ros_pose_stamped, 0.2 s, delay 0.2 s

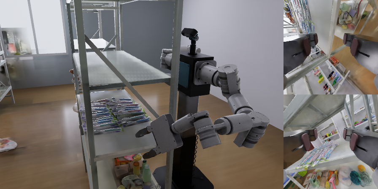R 249 -564 189, 98 15 13, 19 -85 -48, 101. L 556 442 87, 26 -70 -66, -8 67 -74, 102. Camera 892 1350 733, -32 -88 -34, -94 34 0
right_pose: {position: {x: 0.2489, y: -0.5643, z: 0.1895}, orientation: {x: -0.651, y: 0.118, z: -0.709, w: 0.244}}
right_gripper: {position: 0.1010}
left_pose: {position: {x: 0.5565, y: 0.4416, z: 0.0872}, orientation: {x: -0.090, y: 0.908, z: -0.395, w: 0.106}}
left_gripper: {position: 0.1020}

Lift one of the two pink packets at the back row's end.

right_pose: {position: {x: 0.3586, y: -0.5424, z: 0.1573}, orientation: {x: -0.651, y: 0.032, z: -0.724, w: 0.226}}
right_gripper: {position: 0.0930}
left_pose: {position: {x: 0.6176, y: 0.3479, z: 0.1054}, orientation: {x: -0.115, y: 0.854, z: -0.499, w: 0.088}}
